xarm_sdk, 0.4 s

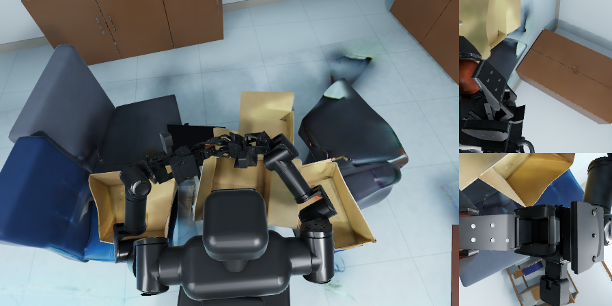R 448 66 468, 11 98 -19, 46 12 88, 34. L 447 68 470, 50 -85 -14, -74 -51 45, 36. Camera -115 10 1401, 49 -2 -87, -7 -100 -2
right.set_servo_cartesian([447.9, 66.5, 467.7, 101.9, -25.8, 168.2])
right.set_gripper_position(274)
left.set_servo_cartesian([447.0, 68.2, 469.8, 107.8, -61.9, 14.4])
left.set_gripper_position(289)

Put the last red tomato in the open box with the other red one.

right.set_servo_cartesian([447.8, 66.5, 468.7, 101.9, -25.8, 168.3])
right.set_gripper_position(246)
left.set_servo_cartesian([446.9, 68.0, 469.7, 107.7, -61.9, 14.1])
left.set_gripper_position(415)
